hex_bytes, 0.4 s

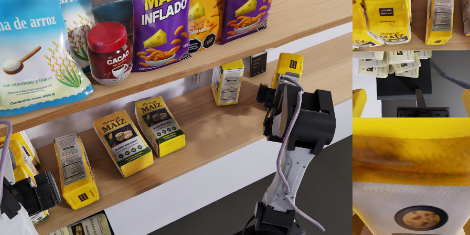R 351 808 758, 29 28 91, 95 0 -31, 94. L -295 588 264, -19 88 43, 90 -2 44, 94. Camera 915, 0 78 62, 100 0 0

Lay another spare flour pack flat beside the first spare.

7FC80080A80A80F7FD71E800800800800800800010
